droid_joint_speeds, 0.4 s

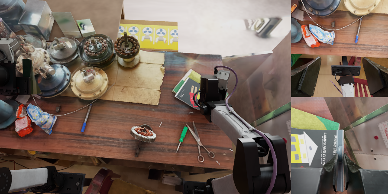R joints 8 96 51 -3 43 7, 384 -371 88, 58 -61 -54, -44 -79 43, 10. L joints 12 85 111 -88 6 9, 268 357 320, 48 0 -88, 3 -100 2, 87. Camera 25 -50 827, 43 3 -90, 6 -100 0

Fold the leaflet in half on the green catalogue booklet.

[0.00, -0.01, 0.00, 0.02, 0.00, -0.01, 1.00, 0.00, 0.00, 0.00, 0.00, 0.00, 0.00, 0.00]
